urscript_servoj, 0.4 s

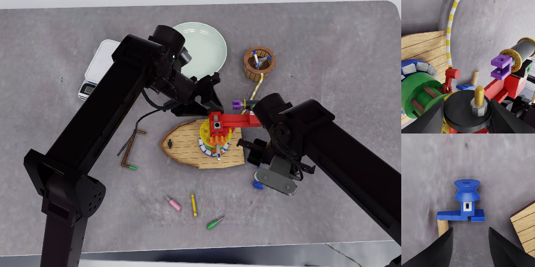R joints 27 107 80 -66 -5 -130, 290 -147 69, -11 5 -99, 40 92 0, 33. L joints -24 139 134 -73 45 -28, 411 -17 135, -19 -71 -68, 5 -69 72, 40. Camera 148 13 748, 32 0 -95, 0 -100 0
servoj([0.4674, 1.8697, 1.3980, -1.1547, -0.0792, -2.2732]) # right
rq_move(161) # right
servoj([-0.4270, 2.4200, 2.3406, -1.2744, 0.7873, -0.4803]) # left
rq_move(140) # left

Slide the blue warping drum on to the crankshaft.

servoj([0.4672, 1.8755, 1.4042, -1.1815, -0.0980, -2.2836]) # right
rq_move(164) # right
rq_move(255) # left
